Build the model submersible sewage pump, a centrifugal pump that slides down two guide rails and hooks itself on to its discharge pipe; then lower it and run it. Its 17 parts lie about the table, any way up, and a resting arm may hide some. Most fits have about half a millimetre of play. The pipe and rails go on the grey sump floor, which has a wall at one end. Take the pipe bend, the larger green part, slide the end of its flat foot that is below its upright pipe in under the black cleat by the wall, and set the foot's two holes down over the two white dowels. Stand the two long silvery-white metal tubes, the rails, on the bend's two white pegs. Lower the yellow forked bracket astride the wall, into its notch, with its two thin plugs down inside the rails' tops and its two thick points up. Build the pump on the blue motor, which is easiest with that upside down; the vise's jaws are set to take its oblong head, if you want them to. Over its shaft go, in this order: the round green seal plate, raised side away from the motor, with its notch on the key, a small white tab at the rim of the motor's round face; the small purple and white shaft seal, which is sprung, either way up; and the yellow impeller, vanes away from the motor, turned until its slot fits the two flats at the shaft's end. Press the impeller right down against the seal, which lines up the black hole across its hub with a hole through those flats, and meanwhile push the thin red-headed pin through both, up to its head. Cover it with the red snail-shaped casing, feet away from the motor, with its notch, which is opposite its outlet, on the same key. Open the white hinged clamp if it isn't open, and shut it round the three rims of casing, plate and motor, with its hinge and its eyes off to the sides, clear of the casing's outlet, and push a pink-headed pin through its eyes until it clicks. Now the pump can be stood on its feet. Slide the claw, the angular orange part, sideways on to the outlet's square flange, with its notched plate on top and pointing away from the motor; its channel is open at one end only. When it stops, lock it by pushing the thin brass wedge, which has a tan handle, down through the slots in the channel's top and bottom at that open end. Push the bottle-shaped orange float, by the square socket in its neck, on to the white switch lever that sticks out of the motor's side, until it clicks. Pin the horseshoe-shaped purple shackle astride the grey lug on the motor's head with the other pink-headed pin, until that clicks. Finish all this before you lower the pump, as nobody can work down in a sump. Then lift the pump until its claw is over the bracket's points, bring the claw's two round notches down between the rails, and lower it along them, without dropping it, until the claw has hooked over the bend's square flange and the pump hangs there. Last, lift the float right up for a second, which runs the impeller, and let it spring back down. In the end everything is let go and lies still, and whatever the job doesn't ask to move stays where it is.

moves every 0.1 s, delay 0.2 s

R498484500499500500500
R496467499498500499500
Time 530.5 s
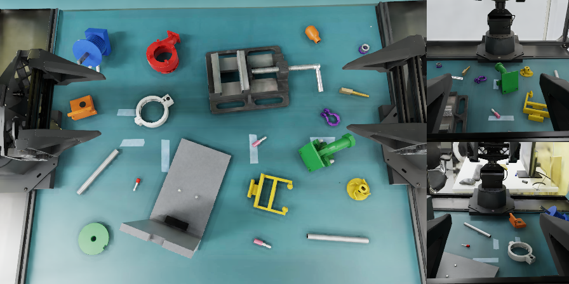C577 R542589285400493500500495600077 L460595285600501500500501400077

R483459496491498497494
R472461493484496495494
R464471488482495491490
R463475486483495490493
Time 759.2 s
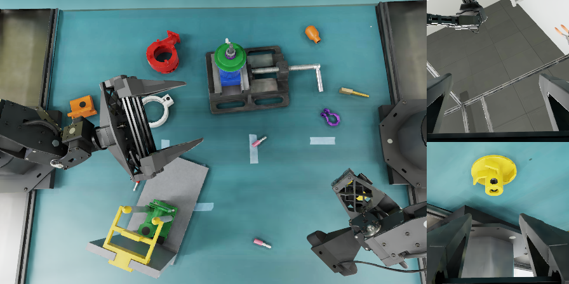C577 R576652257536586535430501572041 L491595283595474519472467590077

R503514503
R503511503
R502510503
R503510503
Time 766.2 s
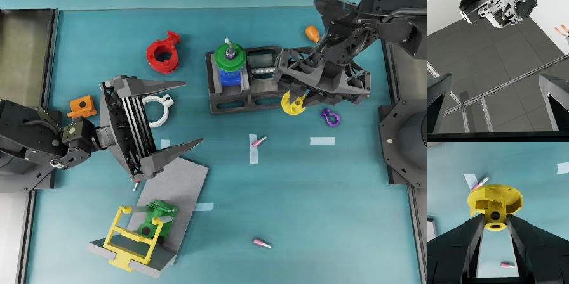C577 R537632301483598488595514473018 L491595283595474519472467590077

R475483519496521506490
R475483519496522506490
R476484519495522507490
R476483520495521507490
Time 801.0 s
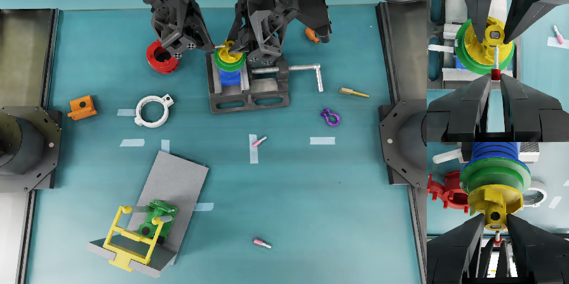C577 R507630329449586496508500400019 L497628327561578483509472404007

R502507499 L499500506
R502507499 L498501506
R502507499 L498501506
R502507499 L498501505
R502507499 L498501504
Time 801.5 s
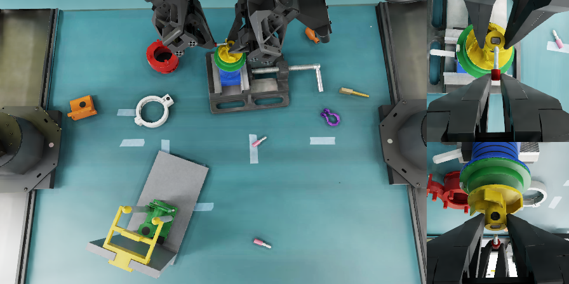C577 R507630329449586496508500400018 L497628327562577484509472404007

R502507499 L499501502
R502507499
R502507499
R502507499
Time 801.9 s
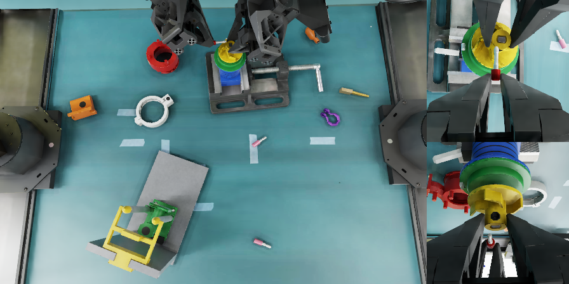C577 R507630329449586496508500400018 L497628328562577484510472404007

R502507499
R502507499
R502507499 L498502498500501501494
R502507499 L497504497
R502507499 L497506496500502501494
R502507499 L496508494
R502507499 L496508494
R502507499 L497506495
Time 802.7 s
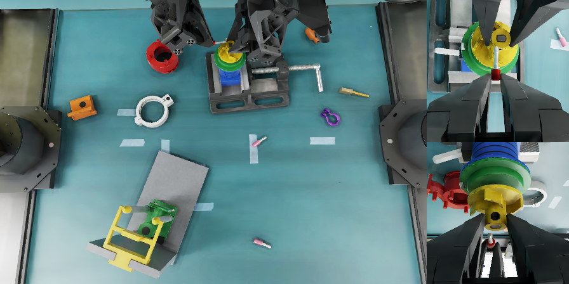C577 R507630329449586496508500400018 L497628328561577484508473404007

R502507499 L498504496
R502507499 L498503496
R502507499 L498503496
R502507499 L498502496
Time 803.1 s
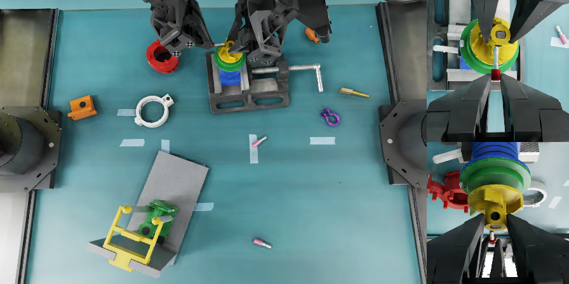C577 R507630329449586496508500400018 L496629328561577483508473404007

R502507499 L499500497
R502507499 L500499498
R502507499 L501498499
R502507499
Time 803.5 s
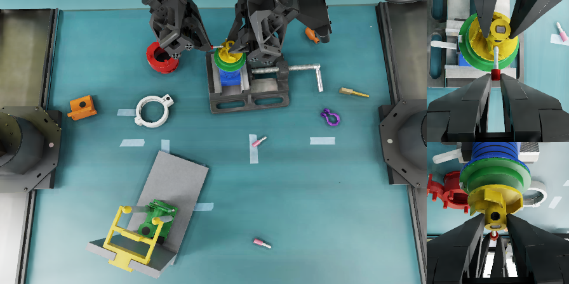C577 R507630329449586496508500400018 L496630327560578483508472404007

R502507499
R502507499
R502507499
R502507499
R502507499 L501499499
R502507499 L502498498500501500494
R502507499 L502498498
R502507499 L502498499
R502507499 L502498501
R502507499 L502498501
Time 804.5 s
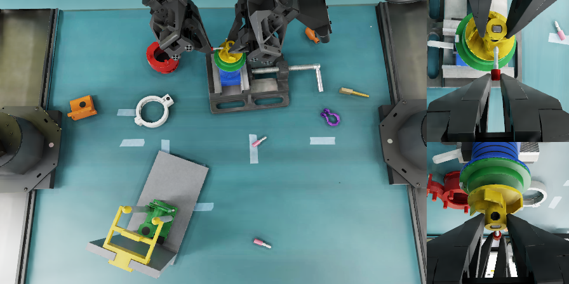C577 R507630329449586496508500400018 L496630326560578482508472404007

R502507499 L501498501
R502507499 L501499502
R502507499
R502507499
